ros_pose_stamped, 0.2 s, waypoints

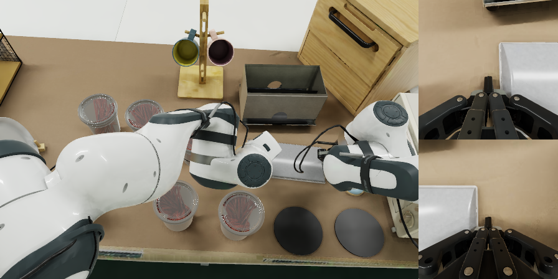R 460 -382 14, 17 -3 -99, -7 -100 1, 0. L 475 -109 15, 57 -4 -82, -8 -100 0, 0. Camera 2 6 857, 53 -1 -85, 3 -100 4
right_pose: {position: {x: 0.4596, y: -0.3817, z: 0.0136}, orientation: {x: 0.996, y: -0.034, z: 0.086, w: 0.010}}
right_gripper: {position: 0.0004}
left_pose: {position: {x: 0.4750, y: -0.1091, z: 0.0147}, orientation: {x: 0.954, y: -0.036, z: 0.297, w: 0.011}}
left_gripper: {position: 0.0002}

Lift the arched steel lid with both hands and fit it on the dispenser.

right_pose: {position: {x: 0.4568, y: -0.3595, z: 0.0116}, orientation: {x: 0.996, y: -0.036, z: 0.086, w: 0.000}}
right_gripper: {position: 0.0000}
left_pose: {position: {x: 0.4716, y: -0.1302, z: 0.0126}, orientation: {x: 0.953, y: -0.038, z: 0.299, w: 0.019}}
left_gripper: {position: 0.0003}
